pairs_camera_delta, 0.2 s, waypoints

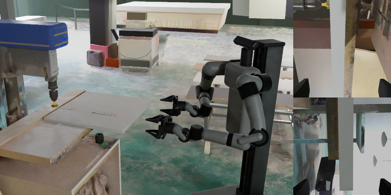R 88 44 1957, -99 -4 11, 0 -94 -34, 60. L 6 140 1707, -96 -9 26, 0 94 35, 59. Base. Camera 718, 0 -94 -34

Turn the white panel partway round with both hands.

R: position x=+0 y=+0 z=+0 rotation rx=+0.0 ry=-0.1 rz=+0.2 grip=+1 | L: position x=+0 y=+0 z=+0 grip=+1 | base forward=+7 left=+8 turn_left=-0.2
